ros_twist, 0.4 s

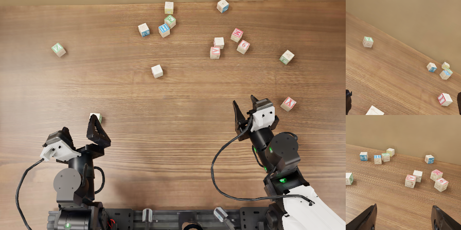R 302 -157 166, 94 30 -16, 31 -95 6, 48. L 239 276 180, 98 16 -11, 19 -88 44, 91. Camera 25 27 895, 32 1 -95, -1 -100 -1

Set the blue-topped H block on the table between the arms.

right_twist: {linear: {x: 0.086, y: 0.063, z: -0.035}, angular: {x: -0.03, y: 0.09, z: 0.03}}
right_gripper: {position: 0.047}
left_twist: {linear: {x: 0.000, y: 0.000, z: 0.000}, angular: {x: 0.00, y: 0.00, z: 0.00}}
left_gripper: {position: 0.091}
